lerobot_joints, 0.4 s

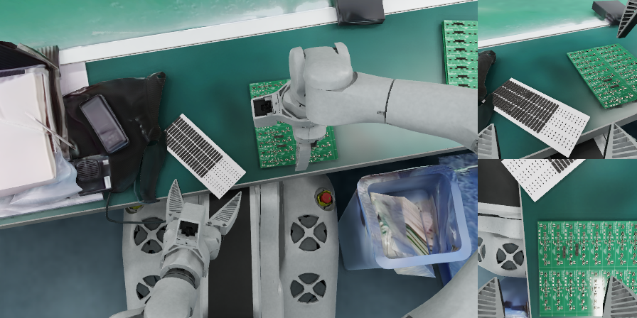R joints 22 -42 -115 -115 37 -60 54, 456 -136 106, 0 0 -100, 99 11 0, 116. L joints 121 19 31 -162 -23 64 43, 350 45 89, 77 -16 -62, -21 -98 0, 119. Camera 78 -7 1261, 28 -1 -96, -1 -100 1
{"right_j1.pos": 22.0, "right_j2.pos": -41.6, "right_j3.pos": -114.6, "right_j4.pos": -115.4, "right_j5.pos": 37.2, "right_j6.pos": -59.7, "right_j7.pos": 54.0, "right_grip.pos": 97, "left_j1.pos": 121.3, "left_j2.pos": 18.6, "left_j3.pos": 31.2, "left_j4.pos": -161.9, "left_j5.pos": -23.2, "left_j6.pos": 64.4, "left_j7.pos": 43.3, "left_grip.pos": 99}

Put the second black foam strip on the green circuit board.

{"right_j1.pos": 22.1, "right_j2.pos": -41.6, "right_j3.pos": -114.4, "right_j4.pos": -115.8, "right_j5.pos": 37.6, "right_j6.pos": -59.9, "right_j7.pos": 53.9, "right_grip.pos": 100, "left_j1.pos": 121.3, "left_j2.pos": 18.6, "left_j3.pos": 31.3, "left_j4.pos": -161.9, "left_j5.pos": -23.2, "left_j6.pos": 64.4, "left_j7.pos": 43.3, "left_grip.pos": 100}
